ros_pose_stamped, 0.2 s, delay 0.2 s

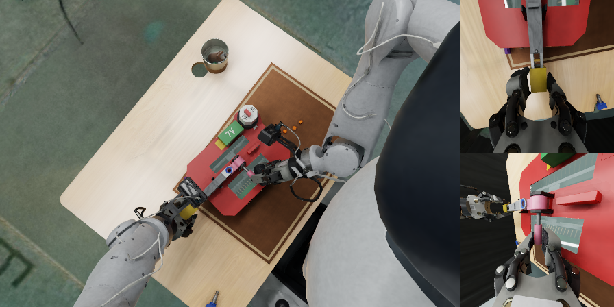R 240 -28 88, 56 60 -57, -8 -64 -76, 15. L 327 150 88, -7 -46 -89, -99 17 -1, 30. Camera 224 105 1109, 10 -14 -98, -80 -60 0
right_pose: {position: {x: 0.2403, y: -0.0276, z: 0.0876}, orientation: {x: -0.871, y: 0.158, z: -0.252, w: 0.392}}
right_gripper: {position: 0.0151}
left_pose: {position: {x: 0.3274, y: 0.1501, z: 0.0876}, orientation: {x: 0.626, y: -0.743, z: 0.156, w: 0.179}}
left_gripper: {position: 0.0301}

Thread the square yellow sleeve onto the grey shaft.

right_pose: {position: {x: 0.2404, y: -0.0275, z: 0.0877}, orientation: {x: -0.870, y: 0.158, z: -0.252, w: 0.393}}
right_gripper: {position: 0.0000}
left_pose: {position: {x: 0.3262, y: 0.1397, z: 0.0884}, orientation: {x: 0.624, y: -0.744, z: 0.156, w: 0.178}}
left_gripper: {position: 0.0000}
